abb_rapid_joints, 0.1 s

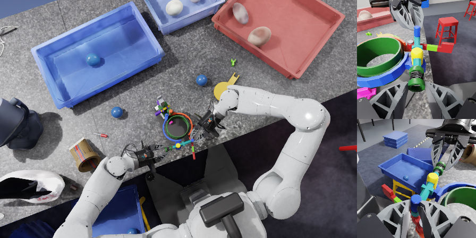R joints 31 -45 -60 -102 74 -28 54, 319 -64 195, -31 79 -53, 92 38 4, 13. L joints 140 35 -107 -112 -67 -23 -35, 326 80 176, -2 -85 -53, -99 7 -9, 21. Camera 191 77 1257, 22 -10 -97, -41 -91 0
T_ROB_R: MoveAbsJ [31.1,-45.1,-60.0,-101.6,73.8,-28.0,53.7], vmax, fine, tool0;
T_ROB_R: g_MoveTo 13.0;
T_ROB_L: MoveAbsJ [139.7,34.9,-107.3,-112.5,-67.2,-22.6,-35.0], vmax, fine, tool0;
T_ROB_L: g_MoveTo 21.2;

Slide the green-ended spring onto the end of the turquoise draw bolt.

T_ROB_R: g_MoveTo 0.0;
T_ROB_L: MoveAbsJ [140.3,35.5,-107.8,-112.7,-67.5,-22.4,-34.4], vmax, fine, tool0;
T_ROB_L: g_MoveTo 0.0;
